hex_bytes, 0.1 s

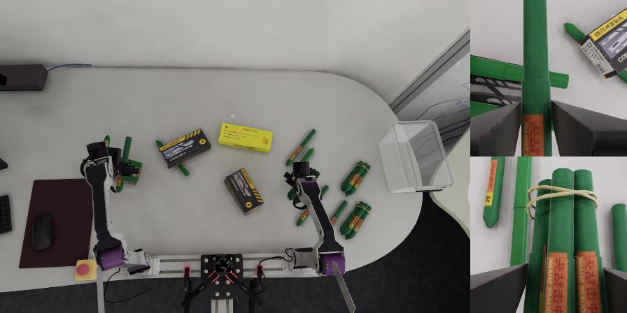R 336 1215 309, 26 92 29, 78 -2 -63, 56. L -362 1133 353, 3 92 39, 100 0 -7, 24. Camera 1301, 5 94 33, 100 -5 0

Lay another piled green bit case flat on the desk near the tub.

8148328A080E80B7F3D337FF801807800800800FFF
